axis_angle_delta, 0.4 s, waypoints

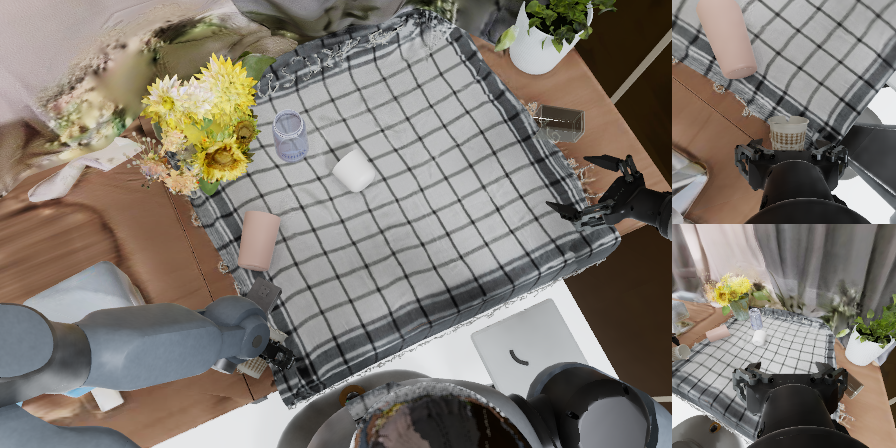R 298 -442 270, 73 32 -61, 41 -91 0, 103. L 281 129 27, 1 -2 -100, -78 -63 1, 103. Camera 113 48 1184, 28 -12 -95, -40 -92 0

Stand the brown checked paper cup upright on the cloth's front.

left position: 0.1 0.1 -0.1; rotation: 0.26 -0.52 0.81 0.2; gripper: 9.9
